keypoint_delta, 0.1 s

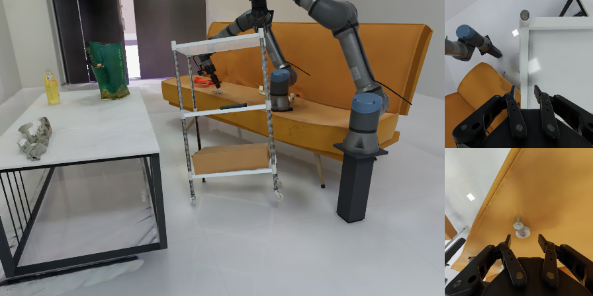R -33 498 2507, 42 89 -17, 12 13 98, 65. L 195 80 1802, 10 97 -24, -98 13 13, 46. Camera 910, 0 36 93, 100 1 0

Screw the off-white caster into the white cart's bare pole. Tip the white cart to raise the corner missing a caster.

R510518496499499495501500504 L503523510502494479493495479
